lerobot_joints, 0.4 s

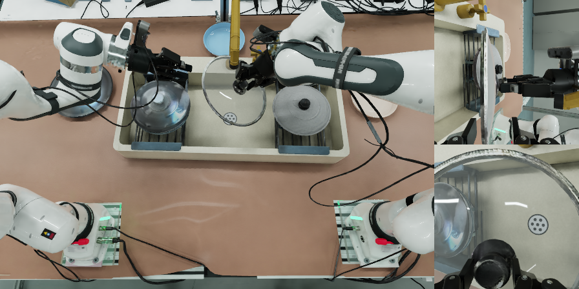R joints 28 4 15 -121 34 142 20, 430 -47 280, 1 50 -86, -4 -86 -50, 46. L joints -25 -6 3 -133 -80 117 30, 435 134 348, -5 -92 -39, -1 -39 92, 42. Camera -38 30 1035, 32 1 -95, 0 -100 -2
{"right_j1.pos": 27.9, "right_j2.pos": 3.9, "right_j3.pos": 14.7, "right_j4.pos": -120.8, "right_j5.pos": 34.0, "right_j6.pos": 141.9, "right_j7.pos": 20.4, "right_grip.pos": 52, "left_j1.pos": -24.6, "left_j2.pos": -5.9, "left_j3.pos": 3.4, "left_j4.pos": -133.0, "left_j5.pos": -80.4, "left_j6.pos": 116.8, "left_j7.pos": 30.5, "left_grip.pos": 48}

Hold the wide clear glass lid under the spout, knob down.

{"right_j1.pos": 26.5, "right_j2.pos": 2.8, "right_j3.pos": 14.6, "right_j4.pos": -123.9, "right_j5.pos": 48.2, "right_j6.pos": 143.4, "right_j7.pos": 6.9, "right_grip.pos": 6, "left_j1.pos": -25.8, "left_j2.pos": -2.6, "left_j3.pos": 0.3, "left_j4.pos": -131.1, "left_j5.pos": -83.7, "left_j6.pos": 120.2, "left_j7.pos": 31.6, "left_grip.pos": 48}
